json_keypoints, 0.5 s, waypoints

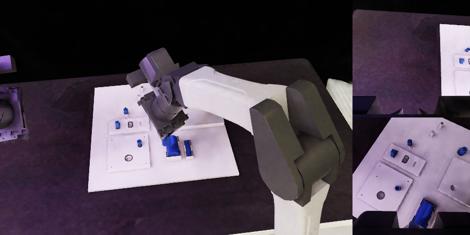R 388 -85 103, 47 19 -86, 38 -92 0, 13. L 378 227 192, 64 0 -77, 0 -100 0, 25. Camera -128 -10 731, 67 -14 -73, -21 -98 -1
{"right": {"points": [332.1, -108.2, 206.7, 381.8, -70.2, 103.0, 394.4, -100.5, 103.1]}, "left": {"points": [300.8, 227.3, 284.5, 377.5, 204.9, 192.2, 377.6, 250.0, 192.3]}}

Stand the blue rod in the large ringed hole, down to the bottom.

{"right": {"points": [365.4, -24.7, 205.8, 403.2, 10.4, 97.0, 413.9, -6.5, 97.1]}, "left": {"points": [300.7, 226.9, 284.6, 377.4, 204.7, 192.2, 377.4, 249.8, 192.4]}}
